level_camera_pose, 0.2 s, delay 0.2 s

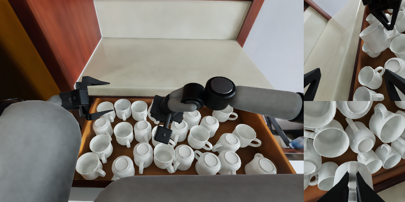R 29 433 330, -28 93 26, -93 -32 16, 9. L -143 349 355, 87 26 42, 14 68 -72, 86. Base. Camera 624, 1 72 70, 100 -1 0
R507608333472593526407468516009 L464587339587526542514568428086 B500500500

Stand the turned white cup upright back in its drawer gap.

R506612333487594530402482512000 L464587339587526542514568429088
